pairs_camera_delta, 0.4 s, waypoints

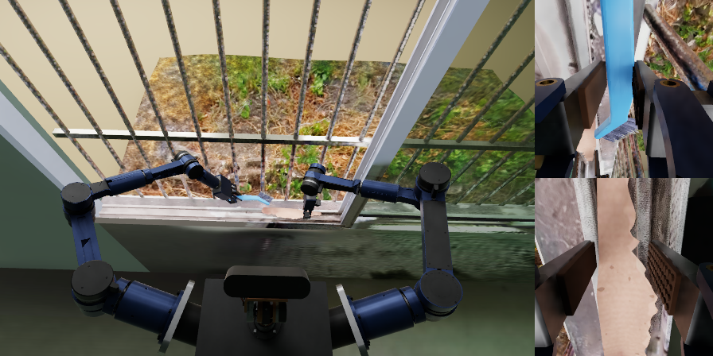R 172 158 1307, -2 56 83, -7 82 -56, 39. L -131 88 1308, 39 35 85, -10 -91 41, 20. Camera 1216, 2 -56 -83

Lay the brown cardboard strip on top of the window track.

R: position x=-1 y=+2 z=-1 rotation rx=-0.1 ry=-0.5 rz=+0.1 grip=-4 | L: position x=-16 y=+2 z=+30 rotation rx=+0.0 ry=-0.2 rz=-0.4 grip=-7
